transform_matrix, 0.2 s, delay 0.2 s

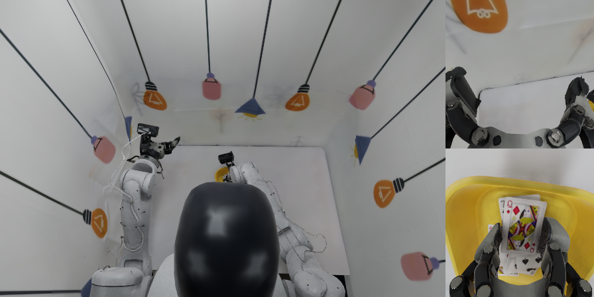R 488 -44 28, 24 19 -95, 36 -93 -9, 54. L 557 236 335, 94 -16 -29, -17 -99 -1, 120. Camera 26 -8 1228, 47 1 -88, 3 -100 1
right matrix: 0.902 0.356 0.244 0.488 0.316 -0.929 0.191 -0.044 0.295 -0.095 -0.951 0.028; gripper: 0.054
left matrix: 0.287 -0.170 0.943 0.557 -0.058 -0.985 -0.160 0.236 0.956 -0.009 -0.292 0.335; gripper: 0.120

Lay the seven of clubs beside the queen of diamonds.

right matrix: 0.900 0.356 0.251 0.484 0.314 -0.929 0.194 -0.041 0.302 -0.096 -0.948 0.086; gripper: 0.047
